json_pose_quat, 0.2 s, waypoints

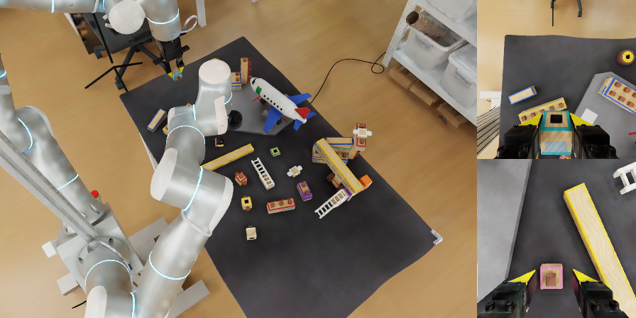R 568 89 36, 0 -1 -100, -50 -86 1, 45. L 533 324 217, 0 0 -100, 100 0 0, 31. Camera 181 -611 1260, 28 41 -87, 83 -56 0
{"right": {"position": [0.568, 0.089, 0.036], "rotation": [0.007, 0.965, -0.261, 0.002], "gripper": 0.045}, "left": {"position": [0.533, 0.324, 0.217], "rotation": [0.000, 0.708, 0.706, 0.001], "gripper": 0.031}}

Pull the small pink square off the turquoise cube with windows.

{"right": {"position": [0.568, 0.095, 0.062], "rotation": [-0.001, 0.966, -0.259, 0.003], "gripper": 0.046}, "left": {"position": [0.534, 0.324, 0.217], "gripper": 0.000}}
